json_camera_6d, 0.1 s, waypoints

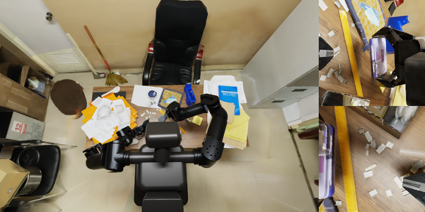R 107 92 1365, 7 30 95, -61 -74 28, 99. L -24 153 1349, 77 -25 59, 50 81 -30, 0. Camera 1388, 0 -35 -94
{"right": {"position": [0.107, 0.092, 1.365], "rotation": [-0.789, 0.600, -0.132, -0.610, -0.741, 0.281], "gripper": 0.099}, "left": {"position": [-0.024, 0.153, 1.349], "rotation": [0.404, -0.529, -0.747, 0.501, 0.811, -0.303], "gripper": 0.000}}

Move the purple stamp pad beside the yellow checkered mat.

{"right": {"position": [0.098, 0.096, 1.402], "rotation": [-0.713, 0.682, -0.160, -0.698, -0.669, 0.257], "gripper": 0.059}, "left": {"position": [-0.024, 0.153, 1.349], "rotation": [0.402, -0.527, -0.749, 0.498, 0.812, -0.303], "gripper": 0.000}}
